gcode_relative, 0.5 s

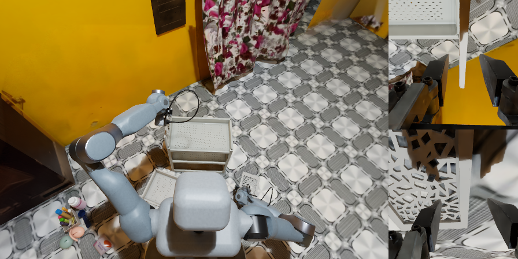R 332 -339 48, 47 -17 -87, 34 94 0, 52. L 594 180 591, 42 -1 -91, 2 100 0, 31. Camera -104 22 1591, 52 -1 -86, 1 -100 1

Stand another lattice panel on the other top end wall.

T1 G91 G1 X0.1 Y0.5 Z-10.6 A0.0 B0.1 C0.1 S25.0
T2 G91 G1 X0.0 Y0.0 Z0.0 A0.0 B0.0 C0.0 S32.5
